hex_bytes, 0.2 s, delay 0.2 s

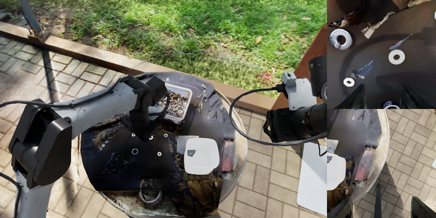R 276 441 243, -1 92 40, 100 -3 8, 59. L -74 663 332, -1 100 -2, 77 0 -64, 37. Camera 696, 0 83 56, 100 0 0

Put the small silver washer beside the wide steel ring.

8037FD7FD8058097FE6337F87FE7FB800800800A33
